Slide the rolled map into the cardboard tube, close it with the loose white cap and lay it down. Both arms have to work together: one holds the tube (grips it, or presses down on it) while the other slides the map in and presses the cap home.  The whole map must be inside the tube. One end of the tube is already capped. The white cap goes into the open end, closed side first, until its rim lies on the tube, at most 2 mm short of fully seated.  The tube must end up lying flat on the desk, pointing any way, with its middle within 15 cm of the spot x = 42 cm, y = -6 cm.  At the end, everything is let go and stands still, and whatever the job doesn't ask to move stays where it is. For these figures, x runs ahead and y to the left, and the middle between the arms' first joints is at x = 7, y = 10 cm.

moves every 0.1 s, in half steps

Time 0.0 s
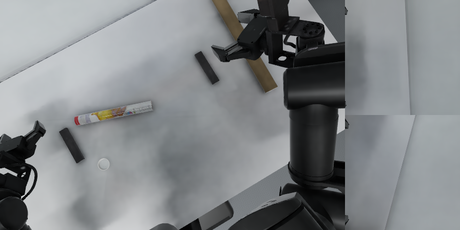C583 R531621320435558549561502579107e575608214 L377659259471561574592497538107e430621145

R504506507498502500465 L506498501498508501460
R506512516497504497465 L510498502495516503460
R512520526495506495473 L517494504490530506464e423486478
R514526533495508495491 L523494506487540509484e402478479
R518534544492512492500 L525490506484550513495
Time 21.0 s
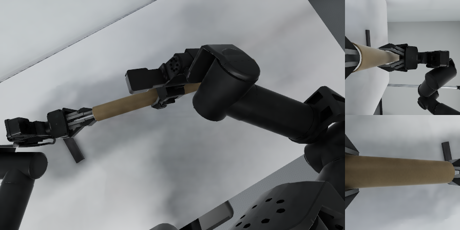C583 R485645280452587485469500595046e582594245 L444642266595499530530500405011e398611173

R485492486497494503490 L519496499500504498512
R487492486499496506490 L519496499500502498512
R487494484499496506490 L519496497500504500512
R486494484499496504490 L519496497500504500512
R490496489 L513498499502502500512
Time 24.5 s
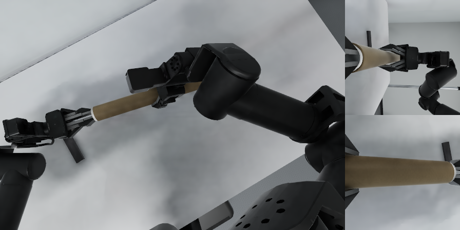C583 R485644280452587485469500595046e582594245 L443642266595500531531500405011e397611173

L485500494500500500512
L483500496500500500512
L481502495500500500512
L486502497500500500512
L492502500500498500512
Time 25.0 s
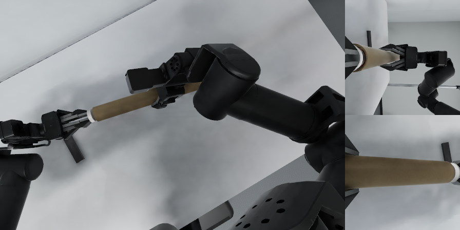C583 R485644280452586485469500595046e582594245 L440642265595499530530500405011e397611172

L496500501500500502512
L496502501500500502512
L498500500500500500512
L498502500500500500512
L498502500500500500512
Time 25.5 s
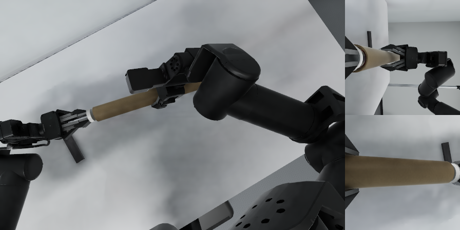C583 R485644280452586485469500595046e582594245 L440642265595500531531500405011e397611172

L500500500500500500512
L500500500500500500512
L500500500500500500512
L502500499500500500512
L506500500500498502512
L510500501500498500512
L512500501500500500512
L514500503500500500512
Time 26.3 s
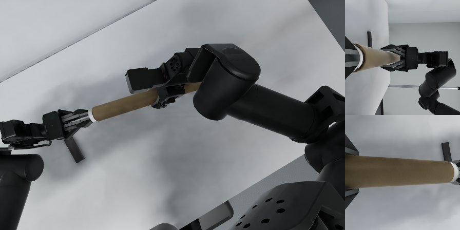C583 R485645280452586485469500595046e582594245 L441642265595500531531500405011e397611172

L514500503500500500512
R497498497 L514500502500502500512
R493496494 L516500500500502498512
R492496492500498502490 L516498500500502498512
R490496491 L516498500500502498512
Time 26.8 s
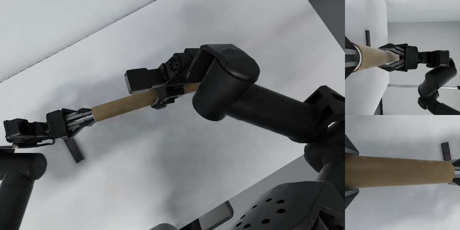C583 R485644280452587485469500595046e581594245 L444641266595499531531500405011e398611172

R492496492 L513500499500502500512
R490496489497496503490 L517500498500502500512
R487494486497496503490 L521498499500504498512
R486492484499496506490 L521496497500504498512
R486492484499496506490 L521496497500504498512
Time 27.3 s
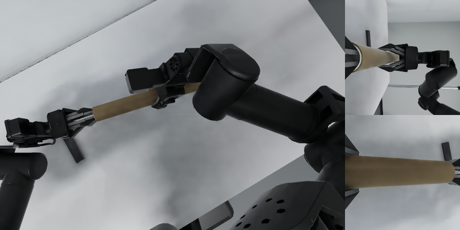C583 R485645280452587485469500595046e582594245 L444641266595500531531500405011e398611173

R485492486499494506490 L519496497500504498512
R483492485499494504490 L519498497500504498512
R484492483499496504490 L519498497500504498512
R486492484499496506490 L519498497500504498512
R486492484499496506490 L521496497500504498512
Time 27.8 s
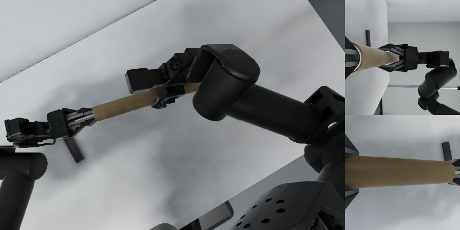C583 R485645280452587485469500595046e582594245 L444641266595500531531500405011e398611173

R486492484497494505490 L519498497500504498512
R484492483497494503490 L519498497500504500512
R483492485499496504490 L519498497500504500512
R484492483499496506490 L519496497502504499512
R486492484499496506490 L519496497502504499512
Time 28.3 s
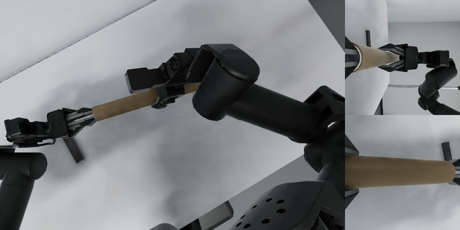C583 R485645280453587485469500595046e581594245 L444641266595500531531500405011e398611173

R485492486499494506490 L519498497500504498512
R483492485499494506490 L519498497500504498512
R484492483499496504490 L519498497500504498512
R486492484499496504490 L519498497500504498512
R485490486499494506490 L519498497500504498512
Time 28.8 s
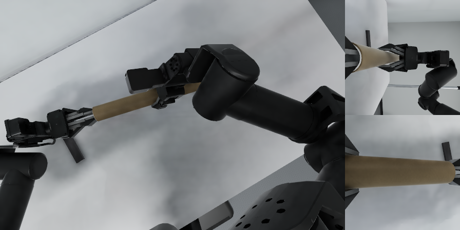C583 R485645280453587485469500595046e581594245 L444641266595500531531500405011e398611173

R485492486499494506490 L519498497500504498512
R486492484499496506490 L519498497500504498512
R486492484499496504490 L519498497500504498512
R484492483499496504490 L519498497500504500512
R483492485499494504490 L519498497500504500512
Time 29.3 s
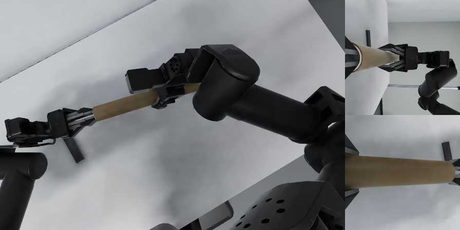C583 R485645280453587485469500595046e582594245 L444642266595500531531500405011e398611173

R485490486499494506490 L519496497502504499512
R486492484497494505490 L519496497502504499512
R486492484497496505490 L519498497500504498512
R486492484499496504490 L519498497500504498512
R486492484499496504490 L519498497500504498512
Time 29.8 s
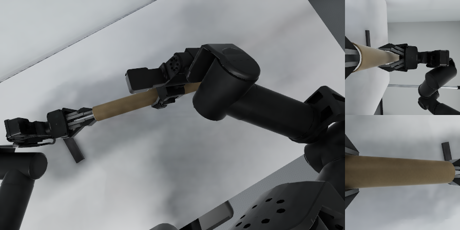C583 R485645280452587485469500595046e582594245 L444641266595500531531500405011e398611173

R484492483499494506490 L519498497500502498512
R485492486499494506490 L519498497500502498512
R486492484499496506490 L519498497500504498512
R484492483497496503490 L519498497500504500512
R484492483497496503490 L519498497500504500512
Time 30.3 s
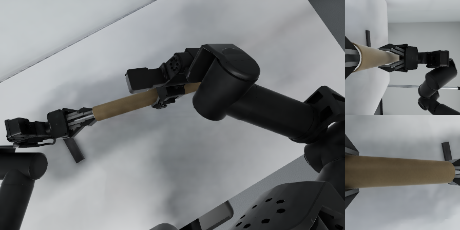C583 R485645280453587485469500595046e582594245 L444641266595500531531500405011e398611173

R483492485499494506490 L519498497500504498512
R486492484499494506490 L520498495500504498512
R486492484499496506490 L519498497500504498512
R486492484499496504490 L519498497500504498512
R484492483499494504490 L519498497500504498512
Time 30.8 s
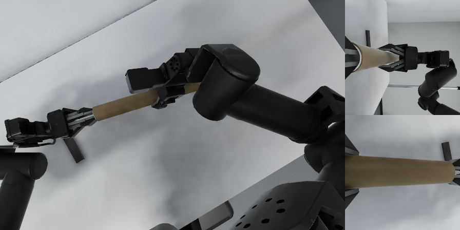C583 R485645280453587485469500595046e582594245 L444641266595500531531500405011e398611173

R483492485499494506490 L519498497500504498512
R486492484499496506490 L519498497500504498512
R486492484499496506490 L519498497500504498512
R484492483499496504490 L519498497500504500512
R484492483497494503490 L519498497500504500512
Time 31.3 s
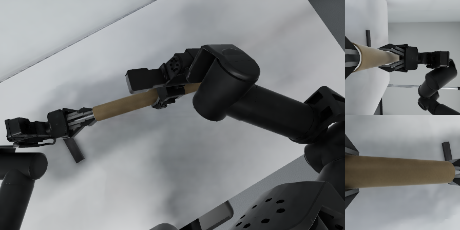C583 R485645280453587485469500595046e582594245 L444642266595500531531500405011e398611173

R483490485499494506490 L519496497502504499512
R485492486499494506490 L519496497502504499512
R486492484499496506490 L519498497500504498512
R486492484497496505490 L519498497500504498512
R486492484497496503490 L519498497500504498512
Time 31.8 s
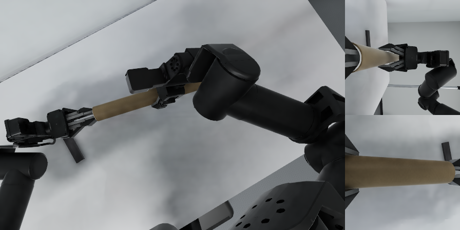C583 R485645280452587485469500595046e582594245 L444641266595500531531500405011e398611173

R484492483499496504490 L519498497500504498512
R484492483499494506490 L519498497500504498512
R485492486499494506490 L519498497500504498512
R485492486499496506490 L519498497500504500512
R486492484499496504490 L519498497500504500512
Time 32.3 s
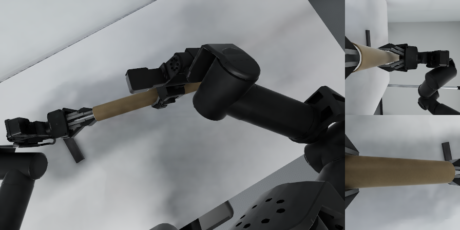C583 R485645280452587485469500595046e582594245 L444641266595500531531500405011e398611173

R484492483499496504490 L519498497500504498512
R483492485499494506490 L519498497500504498512
R483492485499494506490 L519498497500504498512
R486492484499496506490 L519496497502504499512
R486492484499496506490 L519498497502504499512
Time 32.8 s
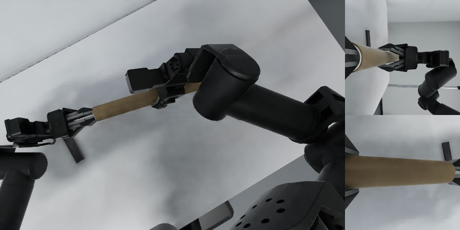C583 R485645280452587485469500595046e582594245 L444641266595500531531500405011e398611173

R484492483499496504490 L519498497500504498512
R483490485497494503490 L517498496500502500512
R483490485499494506490 L519496497500502498512
R486492484499496506490 L520498495500504498512
R486494484499496506490 L520500495500504498512
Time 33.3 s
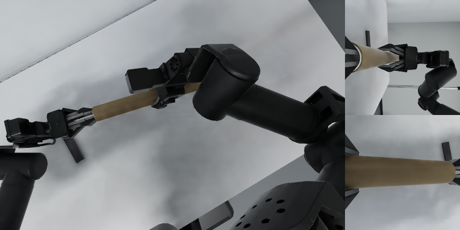C583 R485645280452587485469500595046e582594245 L444641266595500531531500405011e398611172

R486492484499496504490 L519498497500504498512
R484492483499494504490 L519498497500504498512
R483492485499494506490 L519498497500504498512
R490494491499496504490 L513498497500502500512
R495496495498498501490 L507500498500502500512
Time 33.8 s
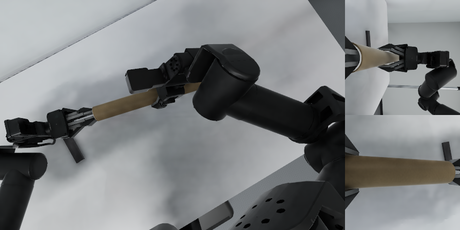C583 R485645280452587485469500595046e582594245 L444641266595500531531500405011e398611172

R499498498500500500490 L500502498500502500512
R501500502 L494502499500500500512
L494502499500498502512
R501500502 L494502499500498502512
L494502499498500500512
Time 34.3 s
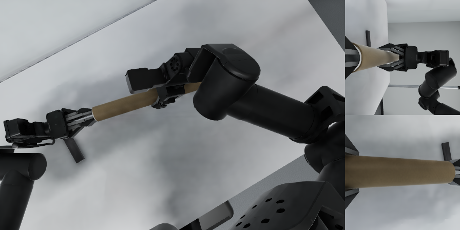C583 R485645280452586484469500595046e582594245 L444641266595500531531501405011e398611172

L496502501498500500512
L496504501500498500512
L496504501500498502512
L496504501498498501512
L496502501500500500512
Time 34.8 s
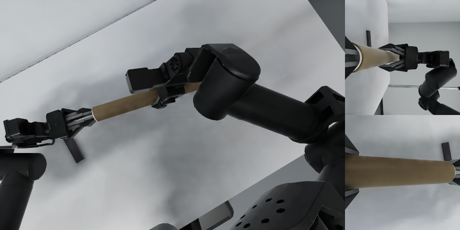C583 R485645280452586485469500595046e582594245 L443641266595500531531500405011e398611172

L498500500500500500512
L500500500500500500512
L504498499500500500512
L504500499500500500512
L502500499500502500512
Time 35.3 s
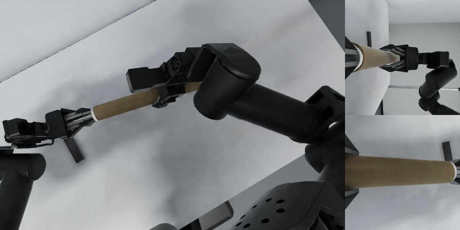C583 R485645280452587485469499595046e582594245 L443642266595500532532500405011e398611172

L502500499500502500512
R499500498 L497500497500500500512
R497498497 L491500496500500500512
R497498497 L485500494500500500512
L481498495500500500512
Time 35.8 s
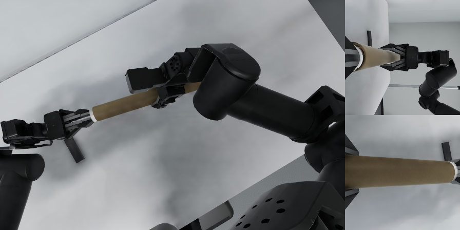C583 R485644280452587485469500595046e582594245 L442642265595500531531500405011e397611172

L477500494500500500512
L475500494500500500512
L484500498500498500512
L491498502500498500512
L498498501500500500512
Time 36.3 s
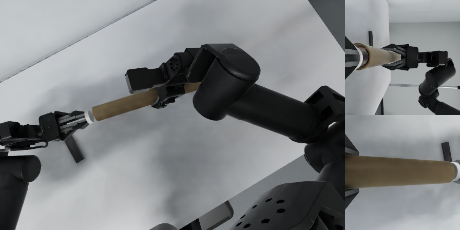C583 R485644280452587485469500595046e582594245 L438642264595500531531500405011e396611171

L498498501500500500512
L498498501500500500512
L498498501500500500512
L498498501500500500512
L498500501500500500512
L498500500500500500512
L500500500500500500512
L500500500500500500512
L500500500500500500512
L505498503500500500512
L509496504500500498512
L513498505502500499512
L513500505500500500512
L513502505500500500512
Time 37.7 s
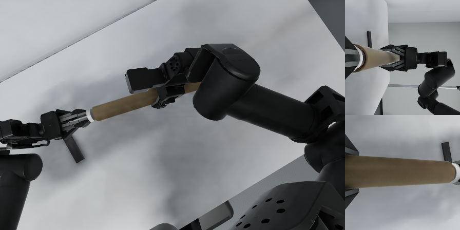C583 R485644280452587485469499595046e582594245 L440641265595500531531500405011e397611172

L514500502500500500512
L514500502500500500512
L514502502500500500512
R499500498 L516502502500500500512
R495498495498498501490 L518500501500502500512
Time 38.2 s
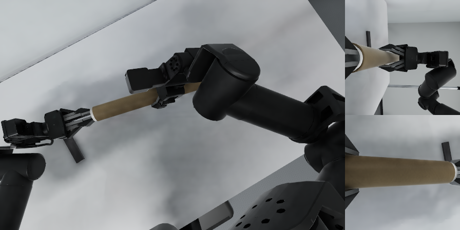C583 R485644280452587485469500595046e582594245 L443641266595500531531500405011e398611172

R495498495 L513500499500502500512
R494498492 L515498500500502498512
R492496490 L516498500500502498512
R492496490 L515500500500502500512
R490496489499496504490 L518500501500502498512
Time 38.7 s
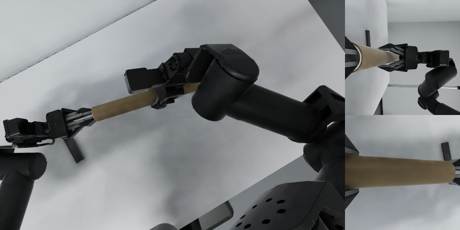C583 R485644280453587485469500595046e581594245 L444641266595500531531500405011e398612172

R487494486499496506490 L523498500500504498512
R486494484499494506490 L525498498500504498512
R486494484499494506490 L523496498500504498512
R486492484499494506490 L523496498500504498512
R486492484499494506490 L521496497500504498512
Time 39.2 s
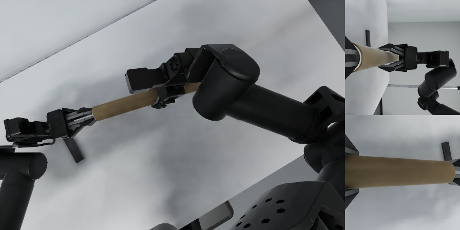C583 R485645280452587485469500595046e581594245 L444641266595500531531500405011e399612172

R486492484499494504490 L521496497500504498512
R484492483497496503490 L521498497500504498512
R484492483497496505490 L521496497502504499512
R486492484499494506490 L521496497502504499512
R486494484499494506490 L523498498500504498512
